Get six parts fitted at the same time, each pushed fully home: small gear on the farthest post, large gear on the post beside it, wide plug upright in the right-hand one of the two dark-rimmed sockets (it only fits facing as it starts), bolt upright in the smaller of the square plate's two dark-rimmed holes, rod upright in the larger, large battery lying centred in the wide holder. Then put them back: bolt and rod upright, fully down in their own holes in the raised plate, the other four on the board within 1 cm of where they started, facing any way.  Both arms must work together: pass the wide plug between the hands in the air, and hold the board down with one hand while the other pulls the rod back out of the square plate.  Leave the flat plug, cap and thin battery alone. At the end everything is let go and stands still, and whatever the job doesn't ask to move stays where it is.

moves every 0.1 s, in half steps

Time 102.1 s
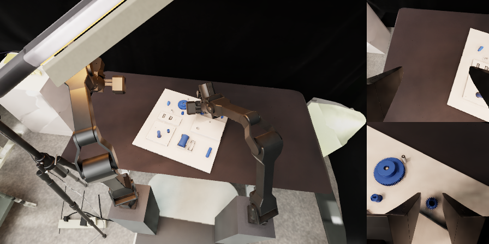C557 R532699404490576565599501514027 L431645380499581559600499503087

R499506498
hold
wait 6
R500508500
R501520502
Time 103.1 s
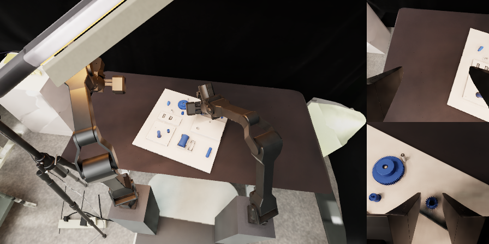C557 R531701404490575565599501514027 L431645380499581559600499503087

R501532502
R500536500
R502530499
R500520500
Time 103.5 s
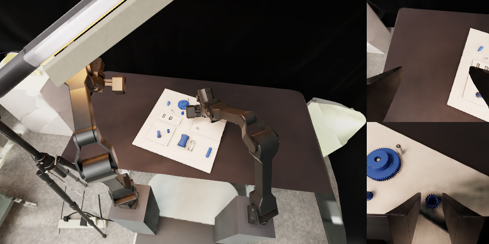C557 R531706404490575565599501514027 L431645380499581559600499503087

R500510500498500501473
R499504498498500501473
R499498498500500500487
R500500500500500500489
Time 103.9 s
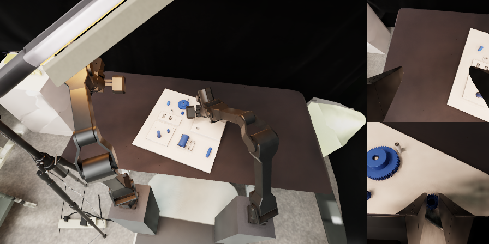C557 R532707404490576565599501514012 L431645380499581559600499503087

R500500500500500500489
R499502498500500500489
hold
R500500500
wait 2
R499488503
R494474506
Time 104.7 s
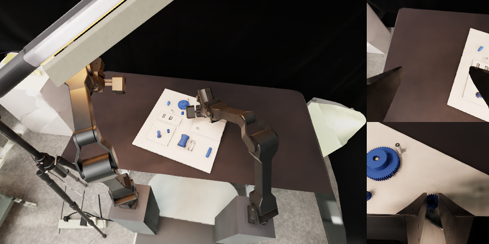C557 R531706405490576564599501514012 L431645380499581559600499503087

R471468530500496500490
R452470553500492500490
R436472569500490500490
R430472575500488500490
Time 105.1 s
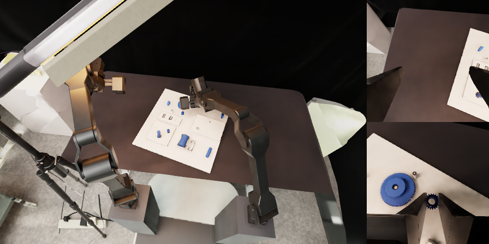C557 R522700416487576564598501519012 L431645380499581559600499503087

R439478563501490502490
R455488549501492502490
R477506527
R489520513
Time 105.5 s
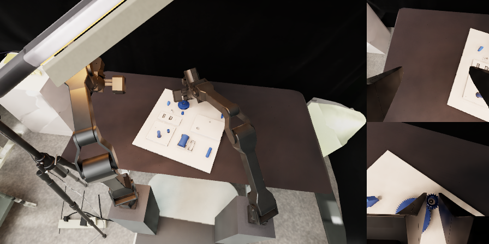C557 R514700424483575563597502523012 L431645380499581559600499503087

R497516502
R498506501
hold
hold
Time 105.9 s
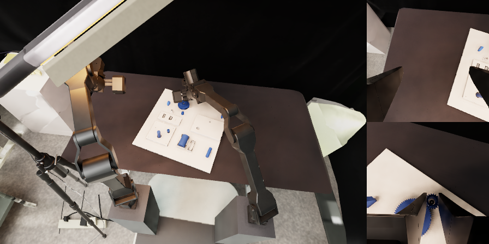C557 R514701425483576563597502523012 L431645380499581559600499503087

hold
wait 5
R499504498
R502508499
R502508499
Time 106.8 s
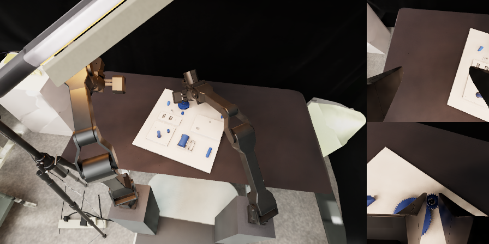C557 R514702424483576563597502523012 L431645380499581559600499503087

R500506500
R500510500
R501508502
R502512499
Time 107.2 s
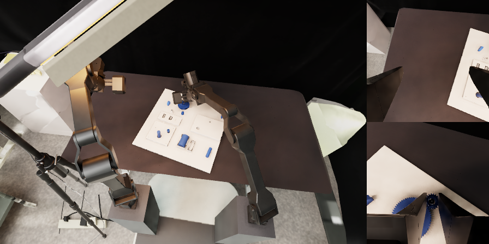C557 R514703424483576563597502523012 L431645380499581559600499503087

R500508500
R500506500
R498508501
R500510500
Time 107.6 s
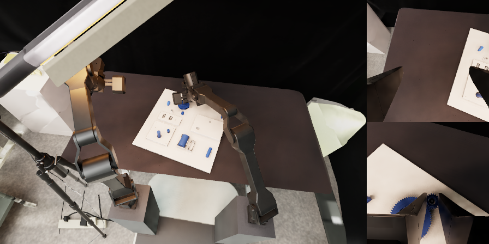C557 R514705424483576563597502523012 L431645380499581559600499503087

R500510500
R499506498
R500508500
R500510500
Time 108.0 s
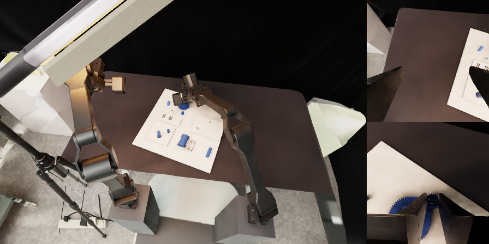C557 R514706424483576563597502523012 L431645380499581559600499503087

R500510500
R500508500
R500508500
R500506500
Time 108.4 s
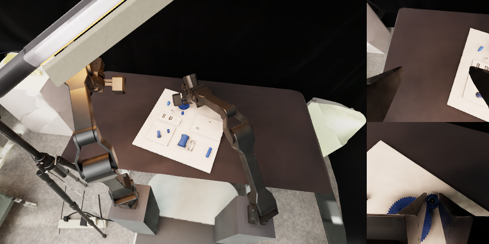C557 R513707425483575564597502523012 L431645380499581559600499503087

R499506498
hold
R501504497
hold
R501506497
R499504498
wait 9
R501500502499500498515
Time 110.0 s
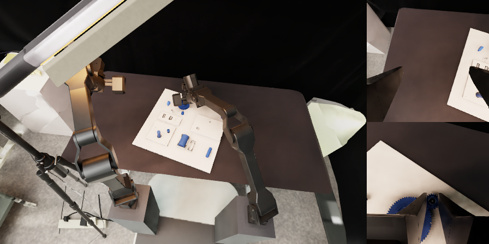C557 R513707425483575564597502523012 L431645380499581559600499503087

R501500502499500498515
R502500499500500500514
hold
R501482497
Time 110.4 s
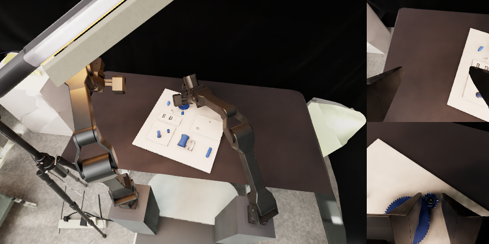C557 R514708424484576563597501523025 L431645380499581559600499503087

R502464499502502499500
R525454483506508499500
R546448471512512500500
R578468451517520502500
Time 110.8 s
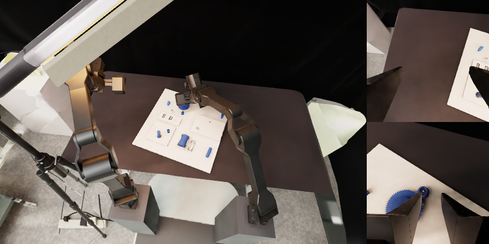C557 R518701421487574566598500520025 L431645380499581559600499503087

R598484439521526504500
R610496430523528503500
R612490431524528502500
R607490434523526503500
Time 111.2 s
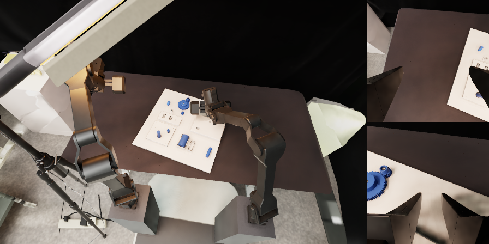C557 R538699407499563577600499502025 L431645380499581559600499503087

R603492434522526501500
R583496448517522502500
R565502460514518501500
R535512480510508501500
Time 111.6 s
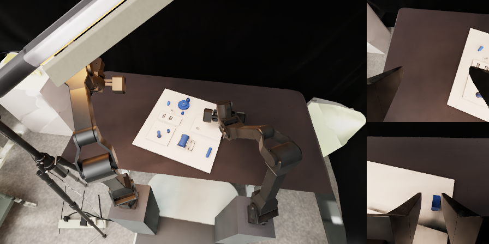C557 R556699395512553584599500486025 L431645380499581559600499503087

R514518492505502501500
R503510498
hold
R500496500
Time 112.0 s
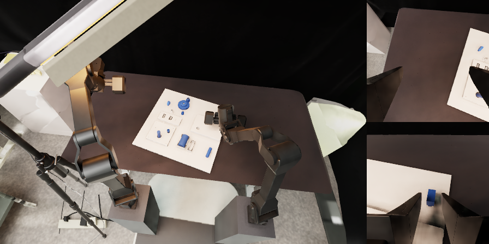C557 R557702394512553584599501486025 L431645380499581559600499503087

R501494502
R500494504
R499496503
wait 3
R500510500
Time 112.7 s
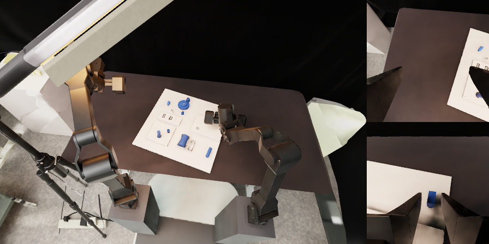C557 R557701395512552585599501486025 L431645380499581559600499503087

R500520500
R500530500
R500532500
R500528500
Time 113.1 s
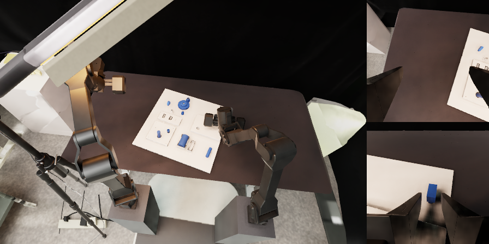C557 R557706395512552585599501486025 L431645380499581559600499503087

R498520501
R501510502500502500475 L514504501497498499460
R500502500500502500475 L531508501495498499460
R501498502501502502489 L566518499489492493460
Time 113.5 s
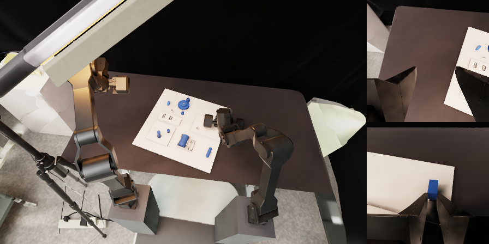C557 R557708395512552585599501485009 L436646380499582557600498504040

R500500500501500502492 L592526495482488489476
R500500500500500500492 L615532496479486487500
R498500501500500500492 L620532496477484488500
R496484498500498500492 L625532497477486488500
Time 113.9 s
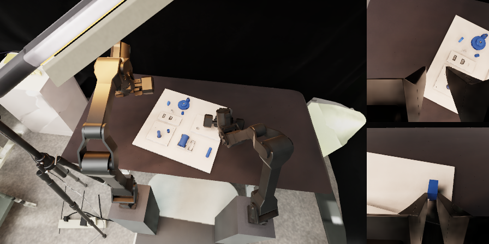C557 R557708395512552585599501485009 L459652379501590544599492514026

R492468493502496499492 L624532495476484486500
R460460475504482495492 L625532497478484485500
R432460458507470492492 L625532497479484487500
R410454444509462488492 L625534497477484488500
